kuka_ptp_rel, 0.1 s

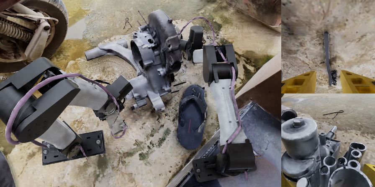R joints -8 181 119 33 -56 -22, 568 -20 21, 35 89 -27, 92 -38 -5, 84. L joints -54 94 21 -15 -8 106, 161 164 107, 12 8 -99, -61 79 -1, 30. Camera -35 12 899, 33 5 -94, 11 -99 -1

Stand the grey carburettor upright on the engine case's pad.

R: PTP_REL {A1 -0.23, A2 -0.01, A3 -0.33, A4 0.43, A5 0.19, A6 0.10}
R: GRIP(80.4)
L: GRIP(30.8)
